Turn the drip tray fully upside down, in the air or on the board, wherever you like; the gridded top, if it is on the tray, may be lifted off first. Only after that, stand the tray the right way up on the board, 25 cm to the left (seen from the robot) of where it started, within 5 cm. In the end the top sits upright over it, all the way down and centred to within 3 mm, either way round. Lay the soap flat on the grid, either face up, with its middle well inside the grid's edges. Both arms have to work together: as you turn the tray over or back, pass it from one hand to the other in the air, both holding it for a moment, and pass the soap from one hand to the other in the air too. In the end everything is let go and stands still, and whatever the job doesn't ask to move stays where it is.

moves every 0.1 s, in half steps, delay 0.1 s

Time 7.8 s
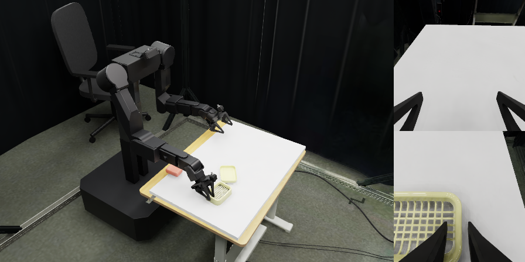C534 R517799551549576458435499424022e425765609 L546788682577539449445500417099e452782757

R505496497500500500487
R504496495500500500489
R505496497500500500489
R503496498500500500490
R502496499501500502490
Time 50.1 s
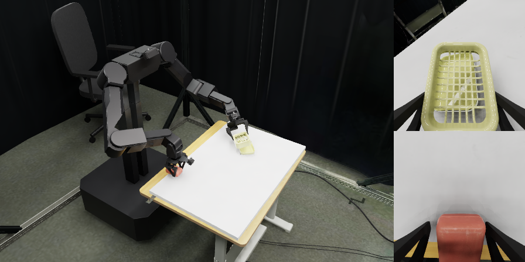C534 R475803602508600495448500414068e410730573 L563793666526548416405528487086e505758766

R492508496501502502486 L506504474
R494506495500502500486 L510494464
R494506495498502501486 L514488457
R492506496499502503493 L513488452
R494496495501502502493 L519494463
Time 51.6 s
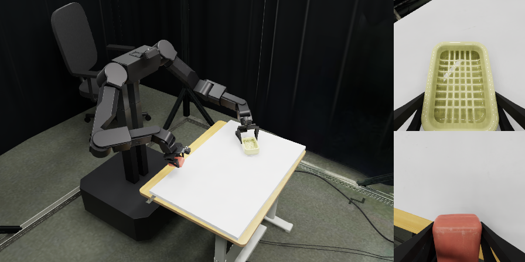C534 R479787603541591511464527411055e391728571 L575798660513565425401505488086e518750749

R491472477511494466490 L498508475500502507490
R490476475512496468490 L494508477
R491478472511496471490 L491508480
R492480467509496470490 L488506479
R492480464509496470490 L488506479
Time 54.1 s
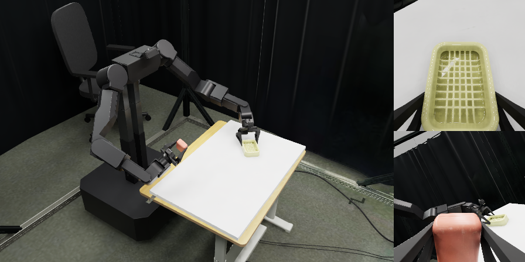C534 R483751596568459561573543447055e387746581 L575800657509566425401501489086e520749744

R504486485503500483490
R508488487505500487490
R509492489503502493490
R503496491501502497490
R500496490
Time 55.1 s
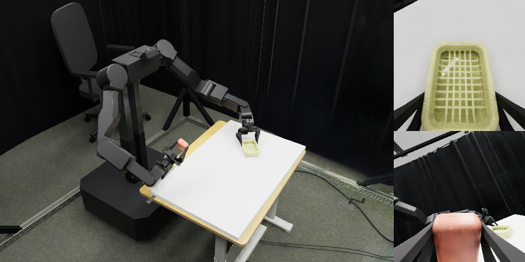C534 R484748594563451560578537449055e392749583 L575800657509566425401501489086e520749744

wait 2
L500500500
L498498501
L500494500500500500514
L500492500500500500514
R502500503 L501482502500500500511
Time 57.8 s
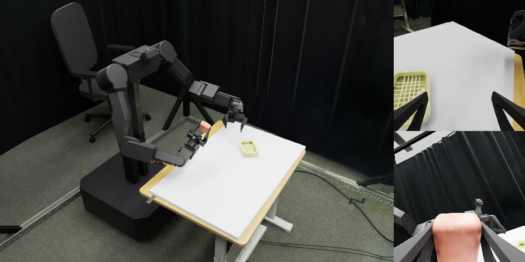C534 R513748637554450568584536460055e417761600 L549775662482531406404474510086e508758760

R529500546 L487470531487502502500
R534506550497496502490 L480456531479504505500
R540508562499492503490e548498528 L473458535480504506500
R530498552502492499490 L484472533488502503500
R527502547 L478466532485504503500
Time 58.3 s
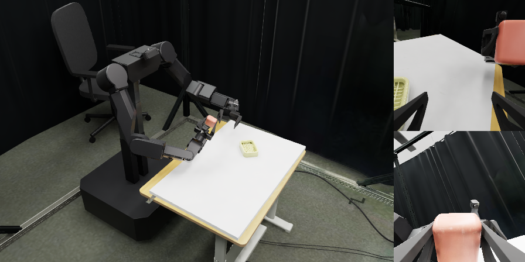C534 R521747648551449570586536464055e426762606 L542771665476517404407468517086e503760765

R525512541498496504490 L471452532477504506500
R526508542e532494519 L465462534482504505500
R517502529 L471468532485504506500
R507504517 L482466527485504503500
R503510508 L488468525488502501500
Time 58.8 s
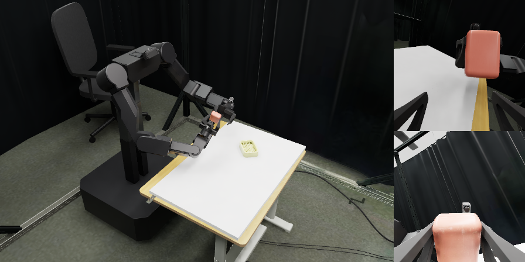C534 R526747656549449571587536466055e433761610 L532763669471498404411463528086e499762769

R502508511 L490478524493502500500
R502506511 L490482524493502500500
R501504512 L495480521494500499500
R500504507 L496478519494500499500
R499504506e504492492 L495478521493502500500
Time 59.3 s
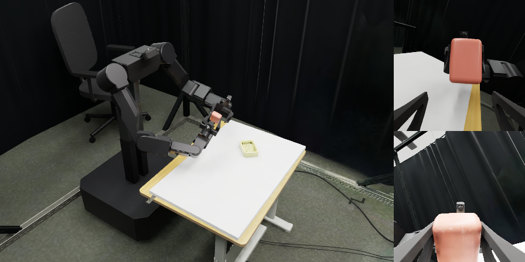C534 R527747657549450571587537466055e434761611 L529761670469491405413462532086e497762770

R499504506e504492492 L496480519493502500500
R496508505 L498486518
R497506499 L502488518
R499504498 L504488517
L507486517
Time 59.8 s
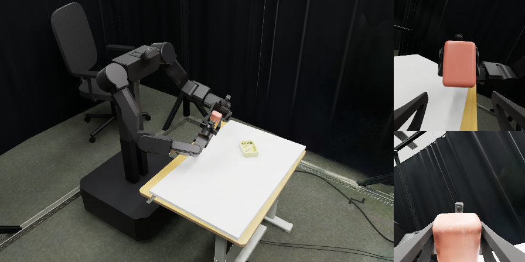C534 R527747658549450571587537466055e434760610 L527760671468488406414462534086e496763771

L507488517
L507488517
L506492513
L503494505
L502496503
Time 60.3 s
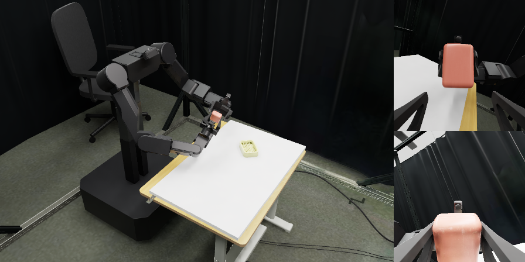C534 R527747658549450571587537467055e434760610 L527759672468488406414463534086e497762772

hold
hold
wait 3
L500494486501498497500
L498490472498498494500
L492488464
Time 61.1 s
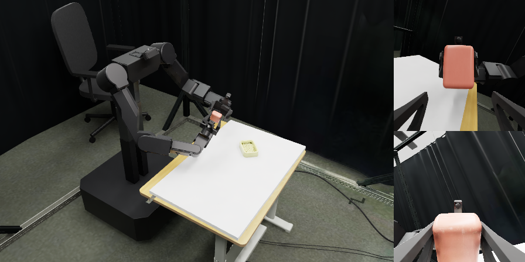C534 R527747658549450572587537466055e434760610 L528759672469490405412465533086e497762772

L491486462
L489484459
L491484462
L494484466
L495482467
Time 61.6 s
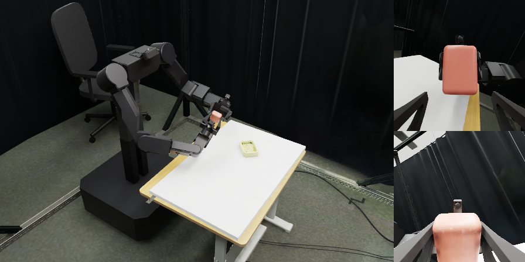C534 R527747658549450572587537466055e434760610 L527758668469490405412464532086e496763770

L495484472
L495484472
L493486468
L493486471
L493486476496502498493
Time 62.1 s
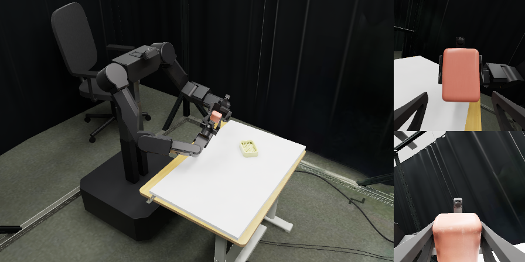C534 R527747658549450572587537466055e434760610 L526757665470489405412465532086e496764768

L497488481498500497493
L498488482496500498486
L496488483496502498486
L498490482497502499486
L501490487497500499486
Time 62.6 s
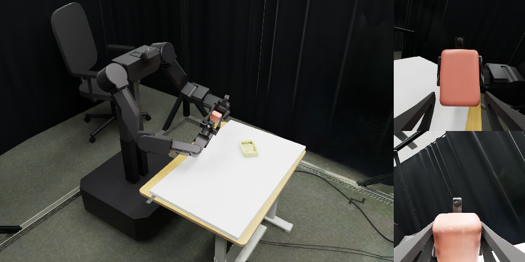C534 R527747658549450572587537466055e434760610 L526757664470489405412466532062e496765767

L500494493497500499486
L498502497500500500486
L498502497500500500486
L499502498500500500493
L499502498500500500493
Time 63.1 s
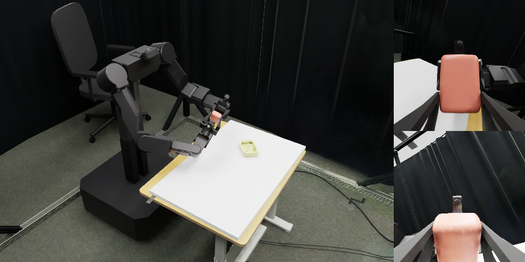C534 R527747658549450572587537466055e434760610 L526756663469488405412466533054e496765766

L499500498500500500493
hold
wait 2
R500502500500498500531
R500502500500498500531
R502502499500500500523
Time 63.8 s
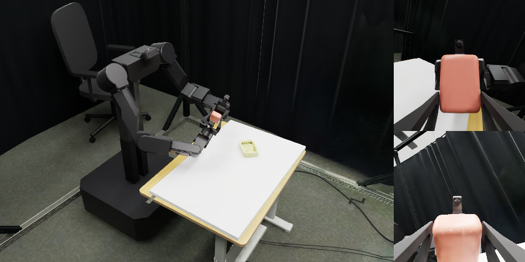C534 R527747658549450572587537467080e434760610 L525756662469489406412466533054e496765765

R502502499500500500505 L502500503
R502500499 L502500503
L502500503
L502500503
L502500503
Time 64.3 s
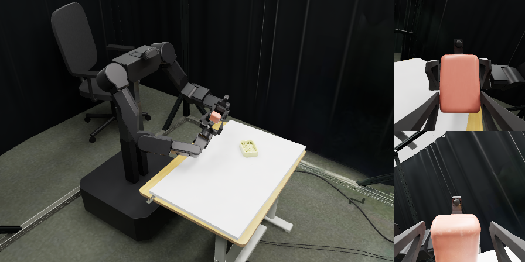C534 R527748658549450572587537466084e434760610 L525756662469489406412466533054e496766765

hold
R496504493 L502500503
R492508488
R480518470500504500500 L506502513
R466528453500506500500 L509504520503500501490
R450530433499516503500 L519514521509498496490
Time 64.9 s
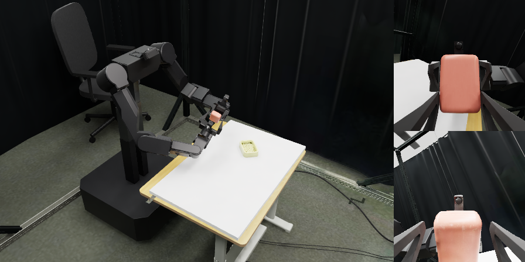C534 R524748655547449572588535467084e431761609 L525755663469487406412466534054e496765766

R442530433501522504500 L532524522517496493490
R434516448503518501500 L534524518517496493490
R438502455502520499500 L547522505524494489490
R437494453501524497500 L556528493530492484490
R446498467501516497500 L544514494521494488490
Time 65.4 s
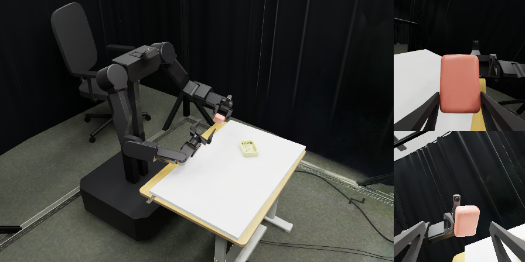C534 R514753641561451562580537452084e415766605 L532761665472503404409467526054e499762768

R462500483502508499500 L549518493524494489490
R479496490502506499500 L558534492536494485490
R483496492 L571532491539492483490
R486506493 L574526491535490481490
R491506497 L569530492536490483490
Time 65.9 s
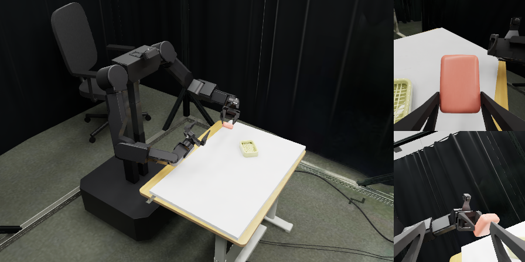C534 R508752637564449558577537447084e406768605 L544769662479532407405473513054e508756764

R492504498 L566534491538490484490
R493504497 L567530488535492484490
R496502498 L568528486533492485490
L565528485534492486490
L551526480530494487490
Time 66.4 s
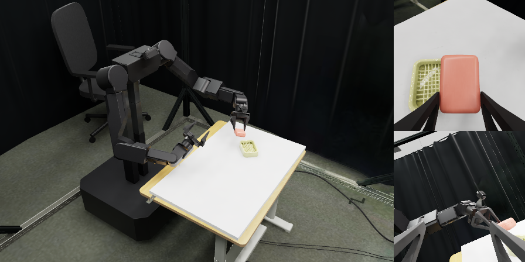C534 R507752637564450558576537447084e404768605 L563779661495565424401488496054e517749756

L532518476520496491490
L525514480515496494490
L525516488515496494490
L523512487514498495490
L519506485511498495490
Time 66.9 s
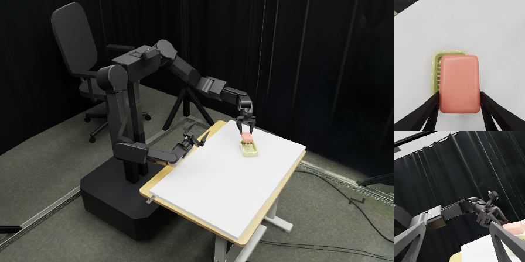C534 R507753637564450558576537447084e404768605 L571784659503577436401496491054e522745750

L514504485509498496490
L508504487506500498490
L509504489506500498490
L512504489508500497490
L513502487508500494490
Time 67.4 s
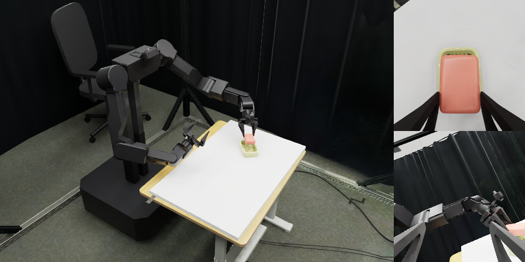C534 R507753637564450558576537447084e404768605 L574786658506581441401499489054e523743746

L510500486505500497490
L503498486
L500498490
L499496491
L499496491
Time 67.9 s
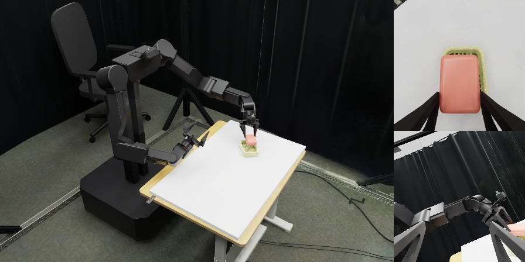C534 R507753637564450557576537447084e404768605 L575786658507582443401500488054e524742745

L499496491
L500496493
L501498494
hold
hold
hold
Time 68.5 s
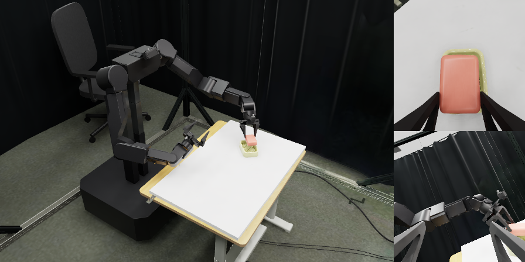C534 R507753637564450557576537447084e404768605 L575786657507582443401501489054e524743744

hold
L496504498502496499490
L489510495502494499490
L480524492500496500490
L472540490499496503490
L473552499
L481546503
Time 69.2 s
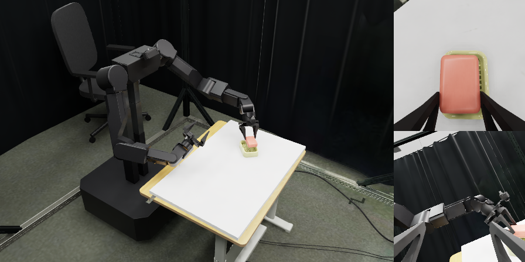C534 R507753637564450557576537447084e404768605 L574790655511582444401502484054e523744743

L490534507
L493530507
L490524507501500502514
L489520505501502502512
L489518505502502503509
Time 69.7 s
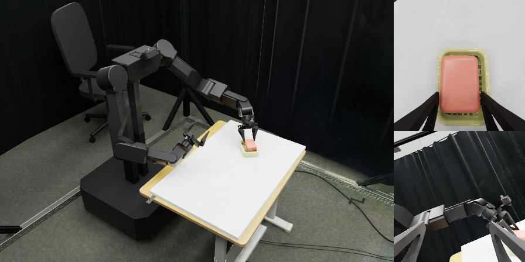C534 R507753637564450557576537447084e404768605 L574792655511582444401502483060e522745743

L490518507
L490506507
L490494507
L495468511
L500448517
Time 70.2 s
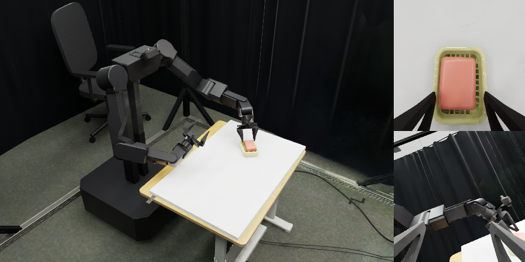C534 R507753637564450557576537447084e404768605 L573791655509583445401501485065e522745743

L511432538498498497535
L522426560498498497535
L530436576499496496522
L528450570502496496500
L512468543
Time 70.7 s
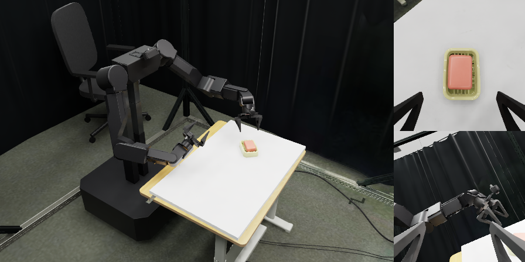C534 R507753637564450557576537447084e404768605 L574777662509582444401500485099e523743749

L508482526
L506492520
L509496520
L509496520
L509496520
L509496520
L509496520
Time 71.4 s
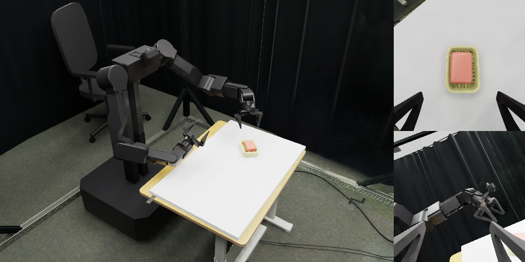C534 R507753637564450557576537447084e404768605 L574774664508582444401500485099e523742751

L506498515
L502498506
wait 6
L499504503
hold
hold
hold
hold
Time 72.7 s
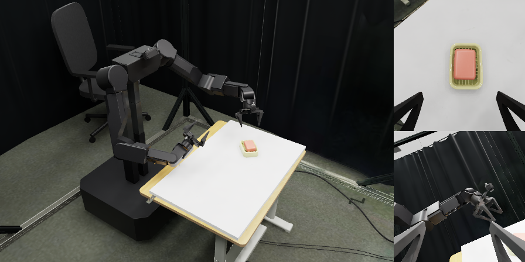C534 R507753637564450557576537447084e404768605 L575773666510582444401501484099e524742753

hold
hold
hold
hold
hold
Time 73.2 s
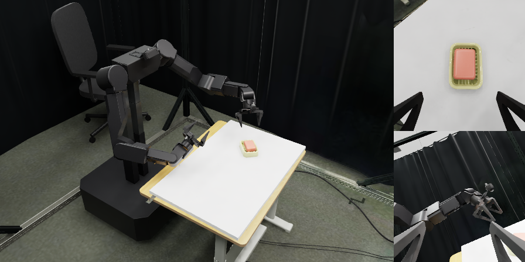C534 R507753637564450557576537447084e404768605 L575773666510582444401501484099e523742753

hold
hold
hold
hold
hold
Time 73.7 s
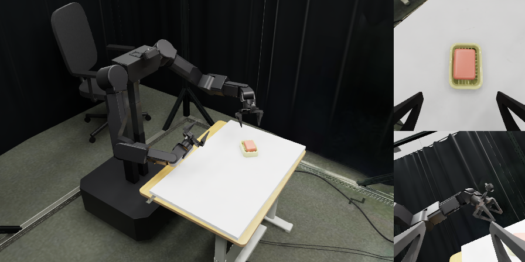C534 R507753637564450557576537447084e404768605 L575773666510582444401501484099e523742753

hold
hold
hold
hold
hold
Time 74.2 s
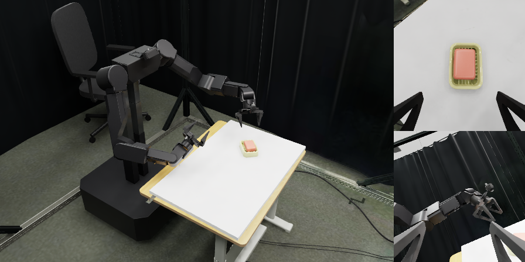C534 R507753637564450557576537447084e404768605 L575773666510582444401501484099e523742753

done
